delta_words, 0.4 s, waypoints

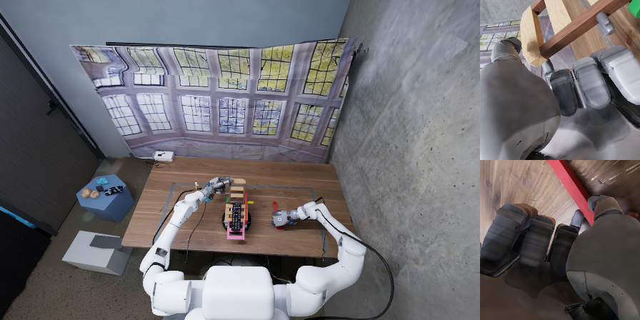R 261 1283 572, 0 86 50, 100 0 0, 13, tips -49 -157 229, -47 -176 229, -23 -147 130, -4 -151 127, 16 -156 123. L -34 1053 731, 100 1 -1, 0 70 72, 38, tips -71 142 224, -69 189 224, -30 149 127, -9 149 125, 11 154 120. Camera 1293, 1 76 65, 100 -1 0

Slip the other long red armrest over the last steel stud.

R left 1 up 6 near 1 tipaway 0 close 13r500500500 L right 0 tipaway 0 open 3t500500500i500500500
